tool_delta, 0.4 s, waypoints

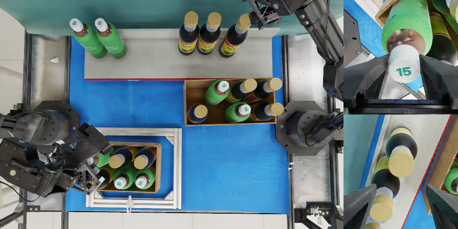R 184 521 287, 16 98 5, 32 0 -95, 54. L -255 625 -99, -4 100 2, 74 4 -67, 28. Camera 870, -2 100 6, 100 2 0

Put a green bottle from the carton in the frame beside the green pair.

R499498499499500499499 L500499423496500500472
